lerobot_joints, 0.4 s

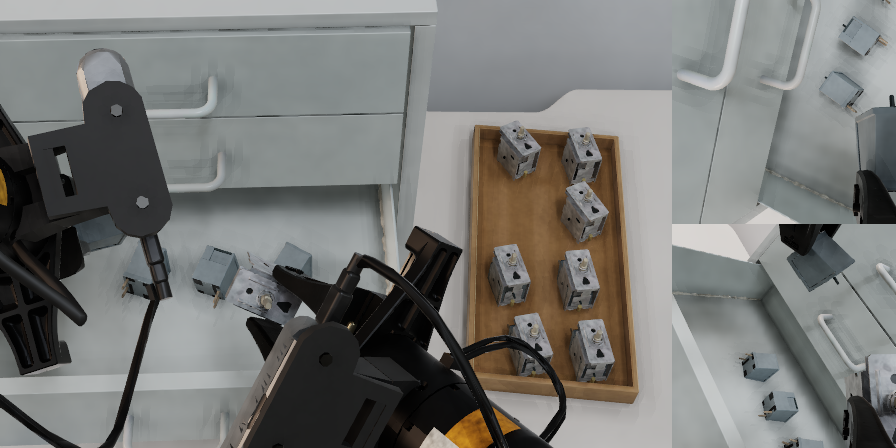R joints 51 91 -43 32 -29 -68, 307 18 276, 75 59 -29, 61 -46 64, 25. L joints -33 90 -72 9 49 44, 357 145 281, 51 -14 -85, -84 -29 -46, 19. Camera -1 -3 765, 60 -1 -80, -1 -100 1
{"right_j1.pos": 51.2, "right_j2.pos": 90.6, "right_j3.pos": -43.0, "right_j4.pos": 32.2, "right_j5.pos": -29.1, "right_j6.pos": -68.3, "right_grip.pos": 25, "left_j1.pos": -33.4, "left_j2.pos": 89.7, "left_j3.pos": -72.4, "left_j4.pos": 8.6, "left_j5.pos": 48.7, "left_j6.pos": 44.5, "left_grip.pos": 19}

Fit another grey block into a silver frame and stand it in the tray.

{"right_j1.pos": 55.7, "right_j2.pos": 90.2, "right_j3.pos": -42.7, "right_j4.pos": 33.2, "right_j5.pos": -32.7, "right_j6.pos": -70.0, "right_grip.pos": 0, "left_j1.pos": -34.5, "left_j2.pos": 88.1, "left_j3.pos": -74.0, "left_j4.pos": 7.2, "left_j5.pos": 52.1, "left_j6.pos": 58.3, "left_grip.pos": 0}
